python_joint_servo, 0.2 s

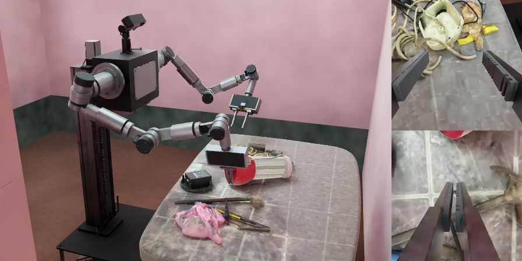R joints 159 -93 -86 -36 14 101 -87, 552 -185 79, 5 31 -95, 100 1 6, 4. L joints -129 -75 78 -73 -53 125 92, 433 387 118, -12 -67 -74, -99 17 0, 54. Camera 940 -1679 862, -32 88 -34, 94 34 0
right.servo_j([2.774, -1.619, -1.510, -0.636, 0.244, 1.771, -1.514])
right.gripper.move(0.004)
left.servo_j([-2.252, -1.302, 1.366, -1.271, -0.918, 2.185, 1.601])
left.gripper.move(0.054)

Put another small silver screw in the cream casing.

right.servo_j([2.704, -1.631, -1.515, -0.859, 0.256, 1.916, -1.463])
right.gripper.move(0.002)
left.servo_j([-2.249, -1.309, 1.368, -1.279, -0.915, 2.186, 1.593])
left.gripper.move(0.055)
